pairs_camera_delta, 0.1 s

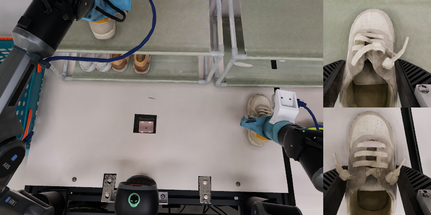R 302 43 679, 7 -13 99, 98 17 -5, 64. L -151 -245 568, -3 -31 95, 100 -2 2, 64. Camera 846, 0 -29 -96

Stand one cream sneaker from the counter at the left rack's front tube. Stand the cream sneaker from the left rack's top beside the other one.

R: position x=+0 y=-4 z=-7 rotation rx=+0.1 ry=+0.0 rz=+0.0 grip=-40 | L: position x=-1 y=-3 z=-10 rotation rx=+1.3 ry=+1.0 rz=-0.3 grip=-40
